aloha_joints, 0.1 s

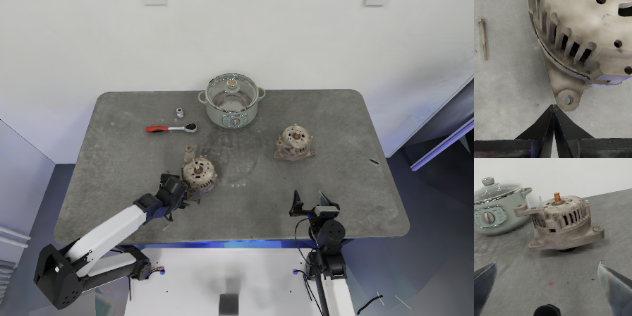R joints 5 0 6 -14 -3 14, 233 -275 155, 98 13 -17, 8 -97 -25, 88. L joints -37 65 40 -37 -16 -25, 243 179 93, 50 -7 -86, -13 -99 0, 0. Camera -107 -16 979, 50 -1 -86, 0 -100 1
[-0.646, 1.126, 0.697, -0.638, -0.272, -0.434, 0.00, 0.087, 0.006, 0.107, -0.236, -0.049, 0.237, 1.00]

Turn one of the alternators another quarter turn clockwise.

[-0.831, 1.165, 0.684, -0.591, -0.398, -0.604, 0.00, 0.087, 0.006, 0.107, -0.236, -0.049, 0.237, 1.00]
